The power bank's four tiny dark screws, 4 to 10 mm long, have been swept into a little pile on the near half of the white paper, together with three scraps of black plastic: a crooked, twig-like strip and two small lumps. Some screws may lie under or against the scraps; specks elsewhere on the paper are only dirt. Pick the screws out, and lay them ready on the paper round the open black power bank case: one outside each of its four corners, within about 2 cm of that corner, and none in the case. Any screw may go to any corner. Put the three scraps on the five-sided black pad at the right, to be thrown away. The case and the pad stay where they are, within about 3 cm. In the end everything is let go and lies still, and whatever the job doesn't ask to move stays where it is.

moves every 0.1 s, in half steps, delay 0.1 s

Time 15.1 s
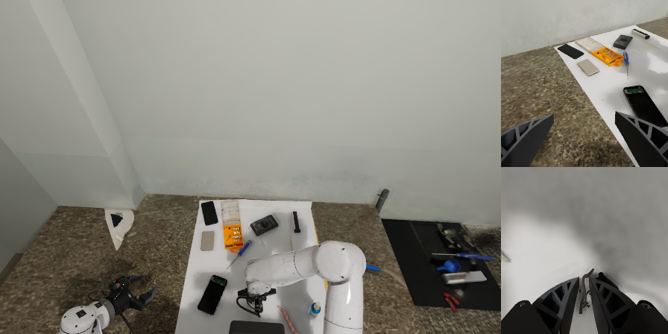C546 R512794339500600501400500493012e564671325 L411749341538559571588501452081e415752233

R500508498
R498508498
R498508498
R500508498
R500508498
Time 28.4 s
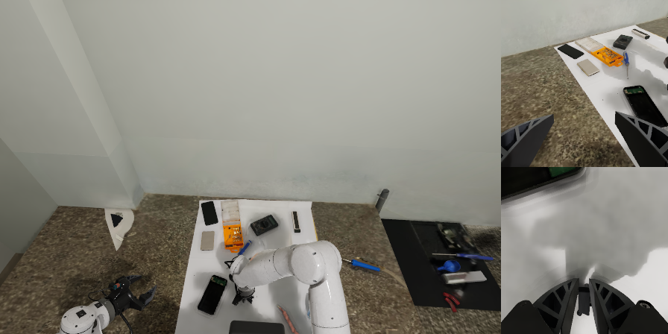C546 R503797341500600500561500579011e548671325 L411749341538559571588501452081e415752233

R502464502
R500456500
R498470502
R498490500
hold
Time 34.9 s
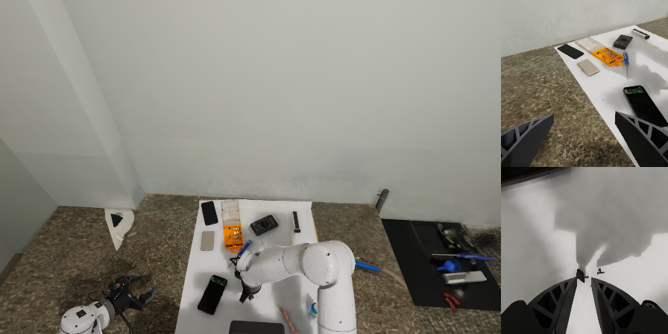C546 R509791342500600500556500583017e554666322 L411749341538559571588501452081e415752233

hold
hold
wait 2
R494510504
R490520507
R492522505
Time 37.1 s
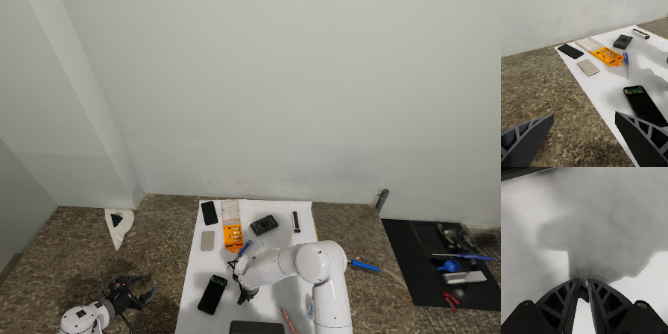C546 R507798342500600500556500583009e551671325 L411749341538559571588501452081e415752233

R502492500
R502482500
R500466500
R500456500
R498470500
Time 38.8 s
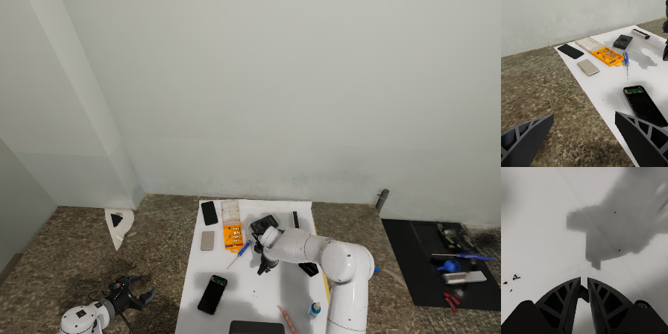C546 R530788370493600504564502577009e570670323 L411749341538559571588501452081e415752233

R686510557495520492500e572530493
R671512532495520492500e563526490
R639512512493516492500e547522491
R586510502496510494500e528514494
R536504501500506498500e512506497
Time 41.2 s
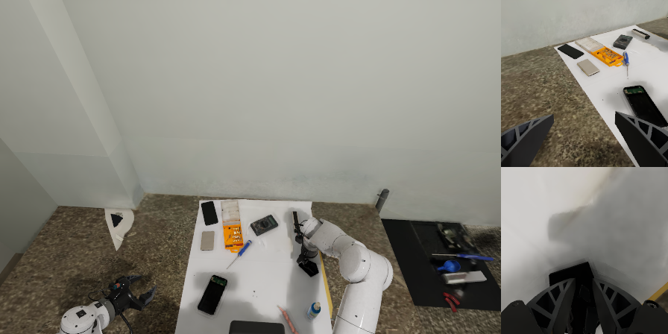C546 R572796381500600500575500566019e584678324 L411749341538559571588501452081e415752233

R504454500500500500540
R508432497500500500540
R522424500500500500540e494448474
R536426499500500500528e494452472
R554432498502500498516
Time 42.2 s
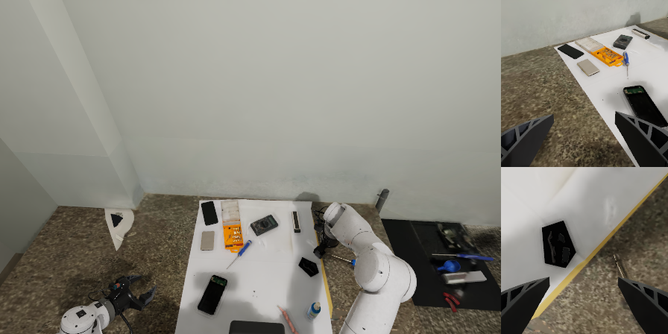C546 R589768379501600500575499567079e587663313 L411749341538559571588501452081e415752233

hold
hold
L500498502e498498500
L502496506500502502500e490494503
L507492514500506504500e480488507
L511488519501510508500e471482514
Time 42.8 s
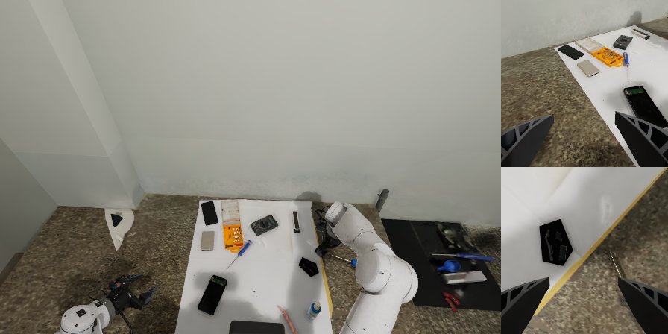C546 R589767379500600501575499566079e587663312 L412748341538559571587502452081e413751234

L516484525501514510500e461476519
L522480531501516510500e454468523
L529478536501520512500e448462530
L535478540499522514500e444454536
L541478541499524514500e441446542
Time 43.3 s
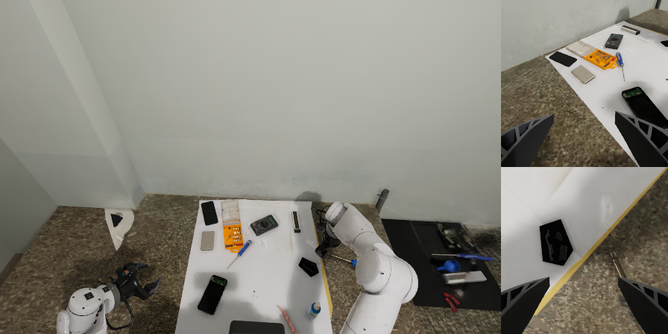C546 R589767379500600500575499566079e587663312 L417743349542561567580510440081e403744240

L551480543499526516500e441440548
L557484544497526516500e444434556
L567486543497528516500e446426566
L575490541495530518500e451420574
L583498536493532519500e460416581
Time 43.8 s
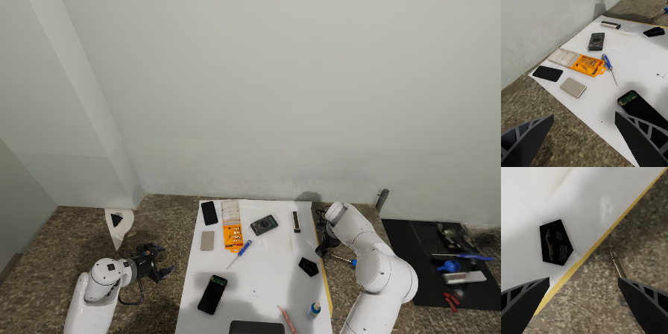C546 R589767379500600500575499566079e587663312 L431738360548568556562519424081e390728254

L589504534493532519500e468412588
L592512530491530519500e480410592
L598520521489530519500e491408599
L601528515489530519500e505408602
L603538509487530521500e517412605
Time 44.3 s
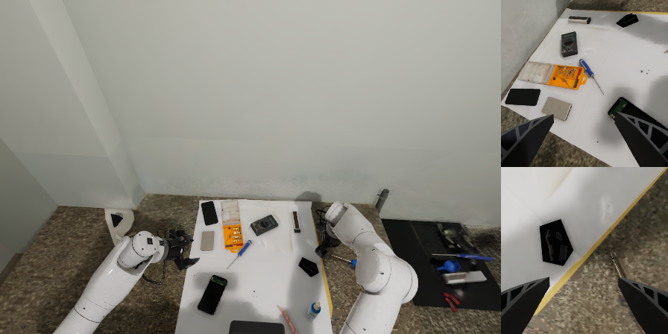C546 R589767379500600500575499566079e587663312 L455740368549578538537521410081e384706276

L600546501487530521500e532414606
L598548495489528521500e545416603
L593552487490526523500e557424600
L589560480488524523500e569430597
L584568474488522523500e579438593
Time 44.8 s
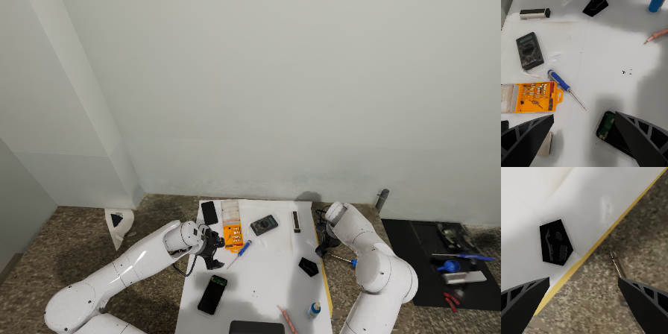C546 R589767379500600500575499566079e587663312 L480751367541589519512515402081e394686301

L576572469490522523500e586446586
L570572463492522523500e594454578
L559572462492520523500e597462569
L553572460492518523500e601470563
L547572461494516523500e602476553
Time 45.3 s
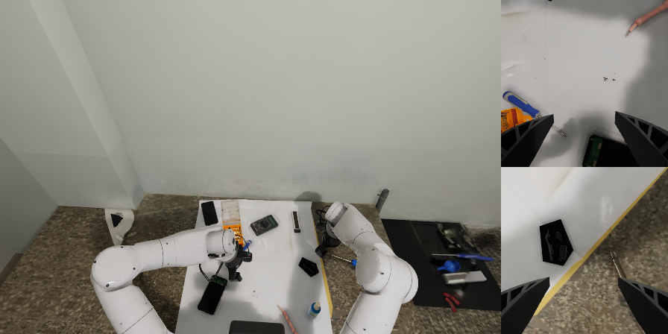C546 R589767379500600500575499566079e587663312 L498768359526596505492508401081e416674321

L539570459495516520500e601482545
L531564460497516518500e595488535
L525560462497514518500e590494528
L522554464499512518500e584498522
L518548469499510516500e575500517
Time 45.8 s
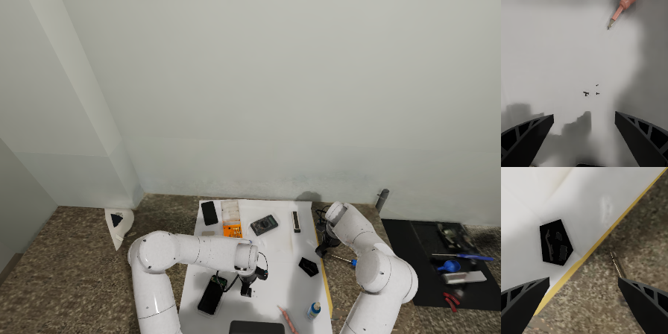C546 R589767379500600500575499566079e587663312 L507784350510599500480502402081e439670330

L512542471499510512500e565502511
L508536477501508510500e555502506
L505528482501506508500e544502505
L505520488500504506500e532504504
L502512494e520504503
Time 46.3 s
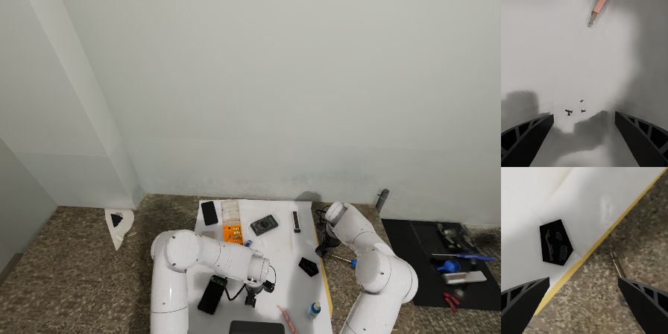C546 R589767379500600500575499566079e587663312 L509792344502600500473500404081e453670333

L500506496e508502501
hold
hold
hold
hold
L498504500500500502460
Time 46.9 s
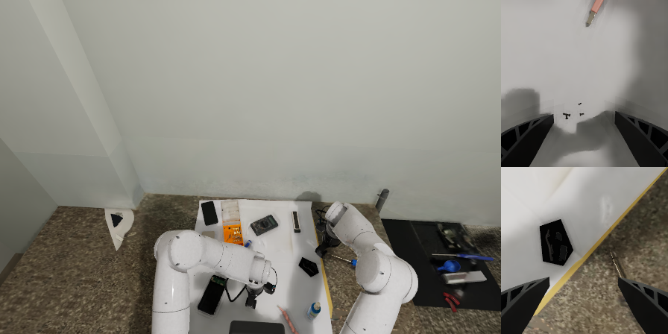C546 R589767379500600500575499566079e587663312 L510793343501600500473500404081e455670333

L498504502500500502460
L498504502500500500460
L498504504500500500464
L498504504500500500477e508494497
L500502504500500500491e510492495
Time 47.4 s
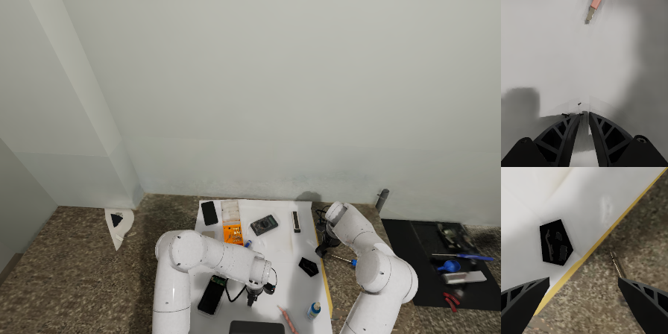C546 R589767379500600500575499566079e587663312 L509795343500600500473500404017e456671333

L498502504
L498502504
L498502504
L498502504
L498504504
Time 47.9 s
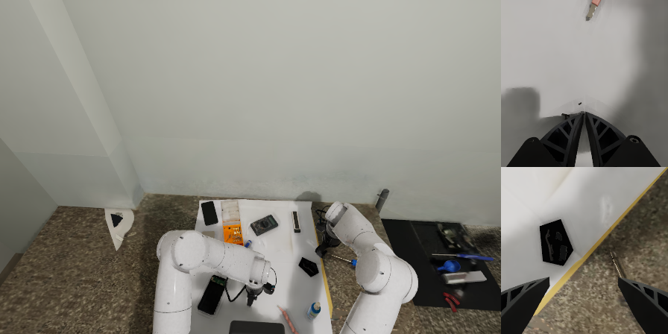C546 R589767379500600500575499566079e587663312 L509795344500600500473500404013e457670333

L500504504
L500504504
L500504502
hold
L500504502
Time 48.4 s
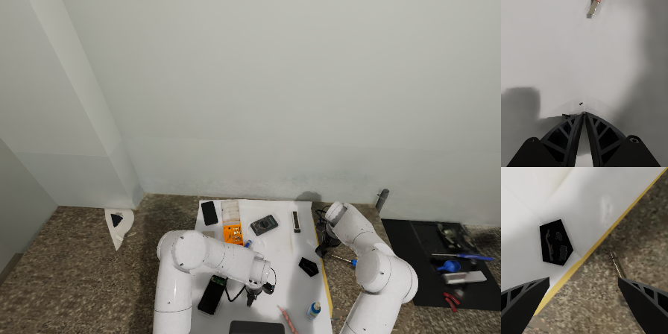C546 R589767379500600500575499566079e587663312 L509796344500600500473500404013e457671333

L500506502
L500504502
L502504502
L502504502
L500504502
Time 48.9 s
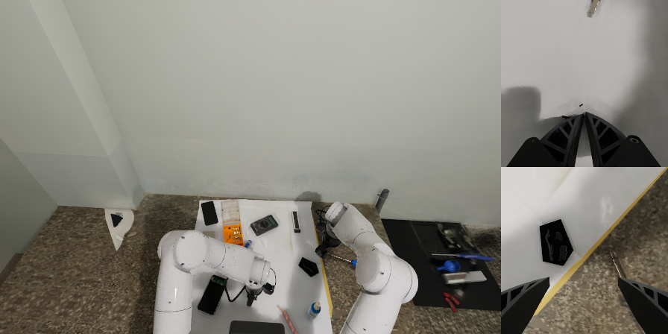C546 R589767379500600500575499566079e587663312 L509797344500600500473500404013e457672334

L500504502
L500500500
hold
L500498500
L500496500
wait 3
L502498502
L502498504
L504500504
L502502502
L502502500500500500495
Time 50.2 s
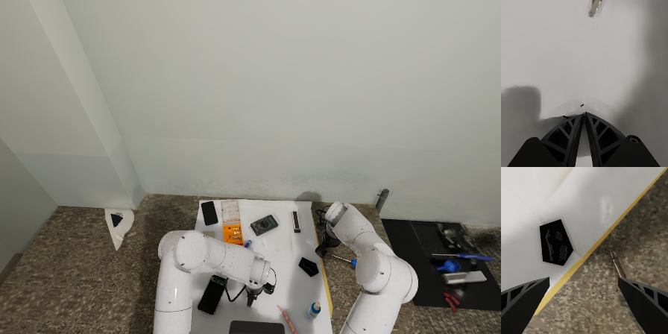C546 R589767379500600500575499566079e587663312 L509797344500600500473500404012e457672334

L502502500500500500495
L502500500500500500495
L502500500500500500495
hold
hold
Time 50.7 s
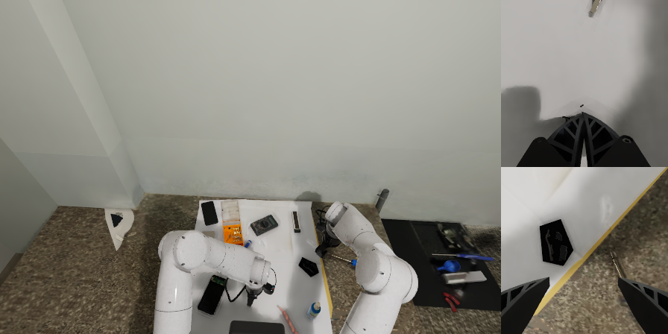C546 R589767379500600500575499566079e587663312 L509797344500600500473500404004e457672334

hold
L500490500500500500508
L500480500
L500468502
L500460502
L500472504
L500488504
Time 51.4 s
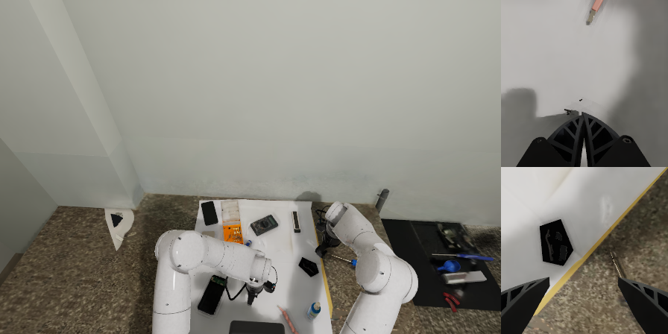C546 R589767379500600500575499566079e587663312 L509791344499600500473499404004e456668332

hold
hold
L477496510502498500500e484494495
L418494532506488506500e455480485
L345488549511474511500e418468470
L294482541513466513500e382460450
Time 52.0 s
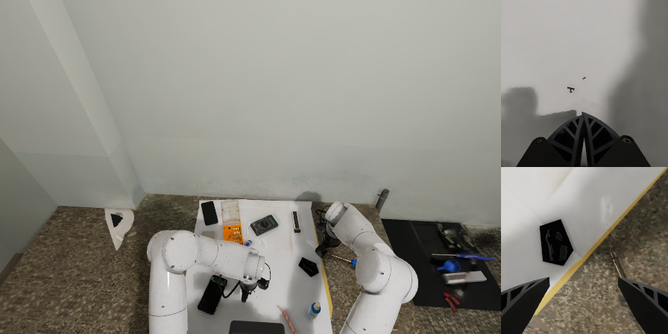C546 R589767379500600500575499566079e587663312 L498790348497600502478502402004e449665328

L282484505509460507500e363464431
L305492458502458500500e358478416
L352502422497460492500e365496409
L411512406493468484500e384512414
L460514415493476482500e411520430
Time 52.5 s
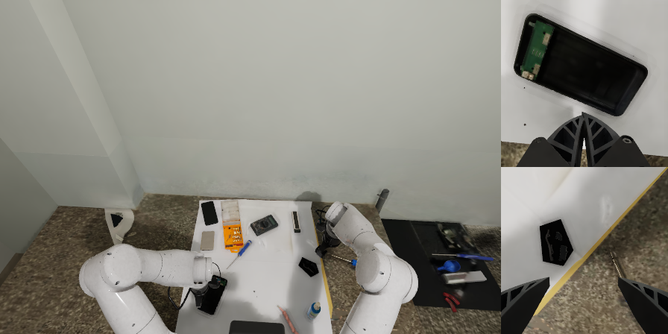C546 R589767379500600500575499566079e587663312 L452789341493600503510504401004e419660312

L488510445495486488500e447516456
L498504478500494494500e479508481
hold
hold
hold
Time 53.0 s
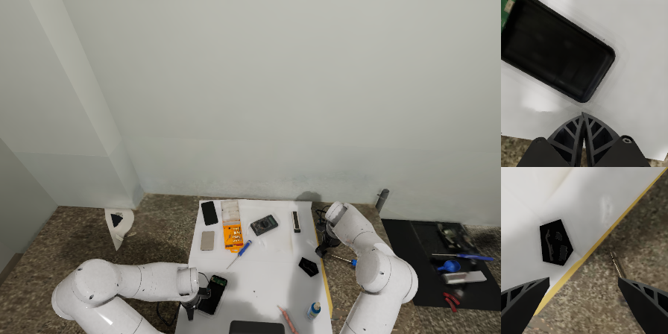C546 R589767379500600500575499566079e587663312 L449791331500600500519500402004e408662304

hold
L500510498
L500518496
L500518494
L500516498
L500518500
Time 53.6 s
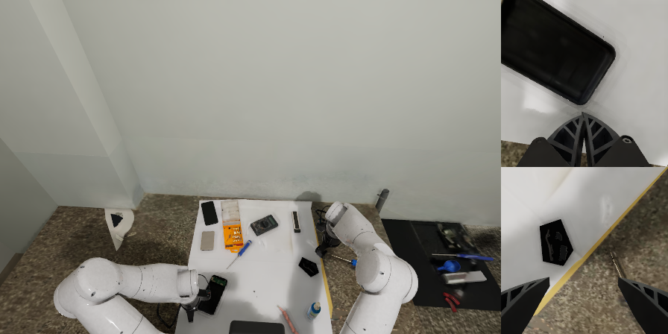C546 R589767379500600500575499566079e587663312 L448794330500600500519500402004e408664305

L502518500
L502516500
L500510500
L500506500
L500502502500500500514
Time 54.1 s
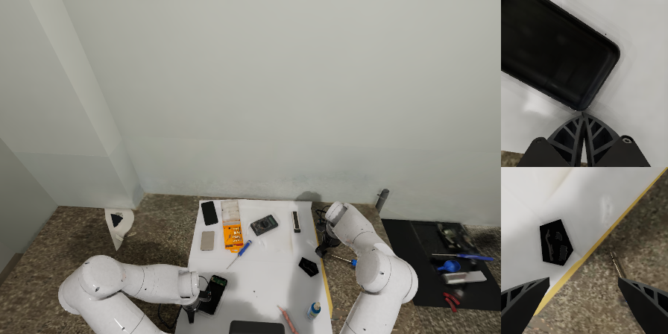C546 R589767379500600500575499566079e587663312 L448797330500600500519500402004e408666308

L500500502500500500508
hold
hold
hold
hold
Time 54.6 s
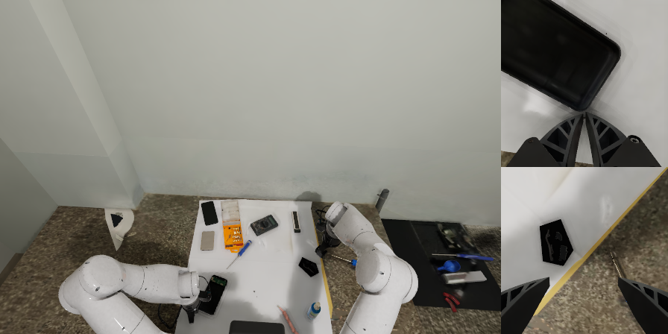C546 R589767379500600500575499566079e587663312 L448797330500600500519500402013e408666307

hold
L500490500
L500480500
L500470500
L498464500
L498476502
L498492502
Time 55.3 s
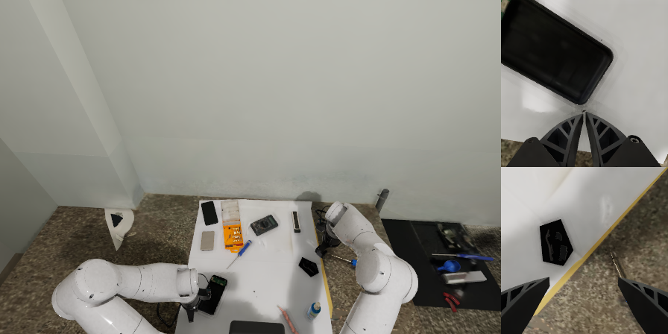C546 R589767379500600500575499566079e587663312 L449792330501600500519500402013e408663304

hold
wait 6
L499498510500504502500e506498506
L502496532502510506500e524492522
L514492563505520510500e547488543
L538490582505532512500e568488561
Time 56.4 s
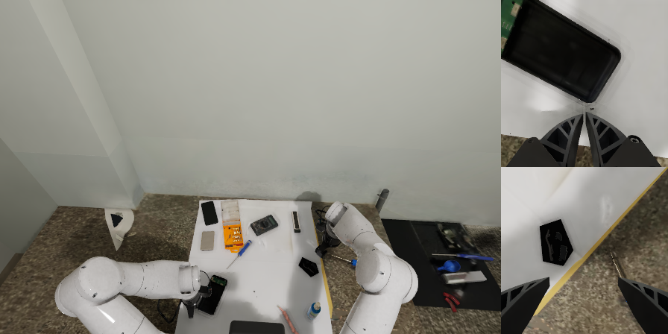C546 R589767379500600500575499566079e587663312 L449790335497600501514502401013e412661306

L570490589505542510500e587496572
L612496582502548506500e602506579
L647504562498550502500e612520578
L675512532494552498500e613532574
L683516501492548495500e607542563
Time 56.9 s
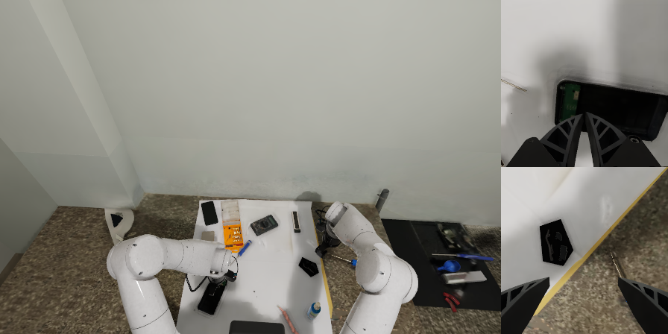C546 R589767379500600500575499566079e587663312 L475788354493600505476504403013e434662323

L673518476491542491500e594544548
L640514466491532491500e572538533
L588508472492518495500e545526519
L537504487496508498500e521512509
L510502497
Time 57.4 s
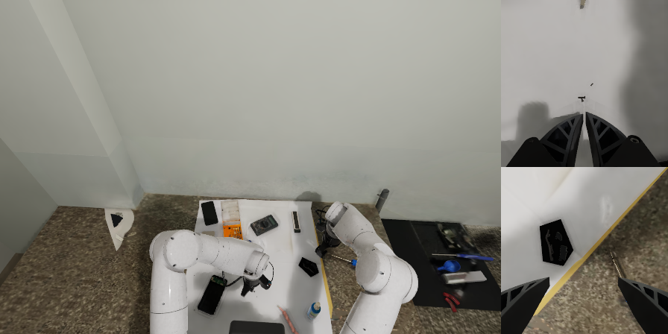C546 R589767379500600500575499566079e587663312 L507791350500600500451500413013e452670333

hold
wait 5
L504510498
L508520495
L508520495
L504518496
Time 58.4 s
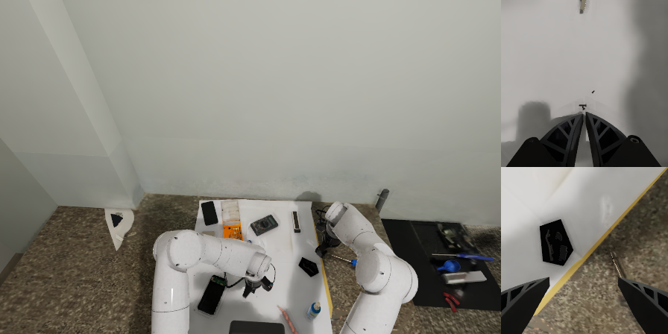C546 R589767379500600500575499566079e587663312 L509793349500600500450500414013e454672334

L500518500
L498520500
L498518500
L498510500
L496506500
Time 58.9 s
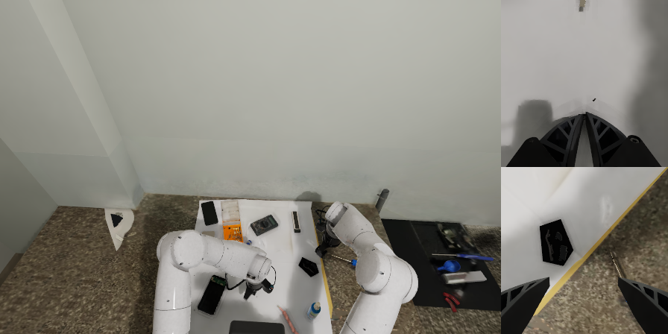C546 R589767379500600500575499566079e587663312 L510797349500600500450500414013e455674335

L496504502500500500495
L498502502500500500495
L498500502500498500495
L496500500500498500495
hold
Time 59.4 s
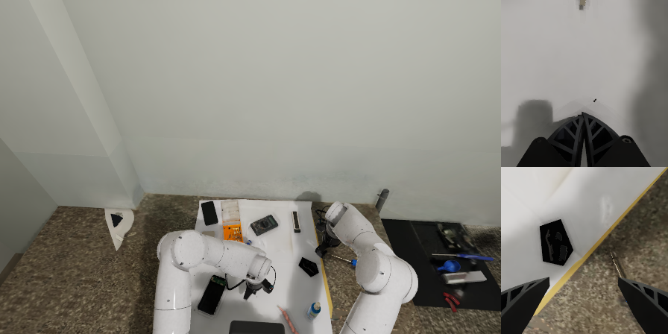C546 R589767379500600500575499566079e587663312 L510797349500600500450500414004e455675335

hold
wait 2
L498490500500500500508
L498480500
L500468502
L502460502
